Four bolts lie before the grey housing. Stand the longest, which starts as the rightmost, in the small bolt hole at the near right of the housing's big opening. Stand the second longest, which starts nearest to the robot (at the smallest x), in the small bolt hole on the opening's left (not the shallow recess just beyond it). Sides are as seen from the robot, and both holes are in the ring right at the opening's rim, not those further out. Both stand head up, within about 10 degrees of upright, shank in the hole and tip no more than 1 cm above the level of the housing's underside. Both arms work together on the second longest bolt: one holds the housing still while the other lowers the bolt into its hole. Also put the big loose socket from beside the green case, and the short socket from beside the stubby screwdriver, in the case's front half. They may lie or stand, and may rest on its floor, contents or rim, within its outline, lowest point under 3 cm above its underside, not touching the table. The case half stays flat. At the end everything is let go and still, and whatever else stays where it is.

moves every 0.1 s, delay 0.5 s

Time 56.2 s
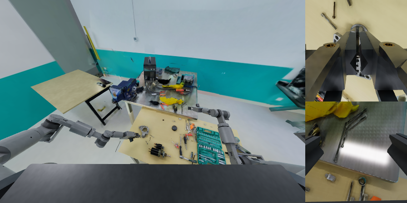C545 R614688407500567574600502498075e618643268 L466721342548581533412547512004e361607317 E500545

L503493513510510505496e508492507
L501497505504504502496e503497503
hold
hold
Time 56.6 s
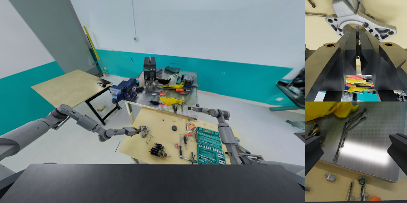C545 R614688407500567574600502498075e617643268 L467717356547576545424509564004e370599326 E500545

hold
hold
R489505501500499501500e497500501
R458516501499495502500e489500504
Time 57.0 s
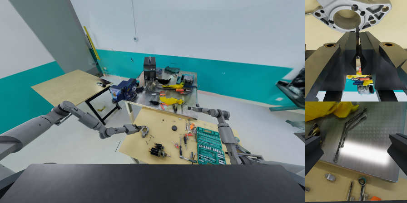C545 R614688407500567574600502498075e617643268 L468715359548574547430500571004e373597329 E500545

R417529499497489503500e480500507
R381537495497485504500e471499511
R358541485497481504500e464498512
R346541471497478503500e460496513
R347538459498478501500e459493513
R358533450500477499500e460492512
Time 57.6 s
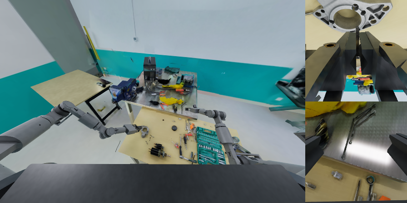C545 R597696407493569572600504506075e612642269 L468715359548574547430500571004e373597329 E500545

R378528446502478497500e463491510
R402524448503480496500e467490509
R427519457504483496500e473491507
R451514468504488497500e480493505
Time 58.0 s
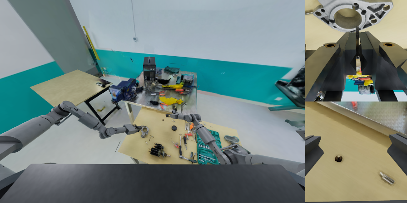C545 R534713396469571563593510535075e598641274 L468715359548574547430500571004e373597329 E500545

R474508482503493498500e489496503
R490502494501497499500e495498501
R498500499
hold
